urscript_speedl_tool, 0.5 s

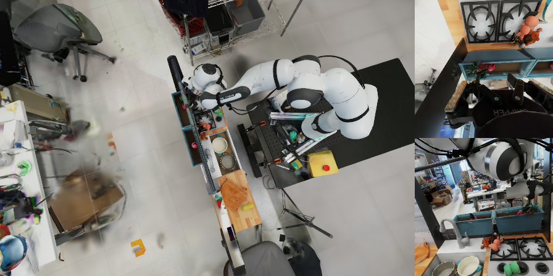R -130 1026 407, -41 90 -12, 28 0 -96, 80. Camera 1360, 0 99 16, 100 0 0

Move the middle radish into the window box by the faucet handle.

speedl(in_tool([-0.025, 0.008, 0.085, 0.00, 0.01, -0.04]), a=5)
rq_move(91)
